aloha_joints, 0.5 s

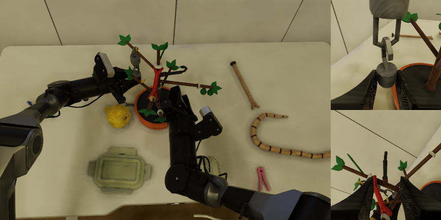R joints 54 107 -58 65 -60 16, 403 -48 228, 100 3 -8, -5 -51 -86, 35. L joints -6 138 -96 80 -56 -51, 545 77 104, 45 -86 -24, -89 -45 -3, 24. Camera -2 0 855, 50 -2 -86, 1 -100 3
[-0.108, 2.408, -1.673, 1.389, -0.976, -0.894, 0.24, 0.940, 1.860, -1.010, 1.134, -1.049, 0.272, 0.35]

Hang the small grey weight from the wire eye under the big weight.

[-0.107, 2.435, -1.678, 1.393, -0.980, -0.851, 0.00, 0.940, 1.860, -1.010, 1.134, -1.049, 0.272, 0.34]
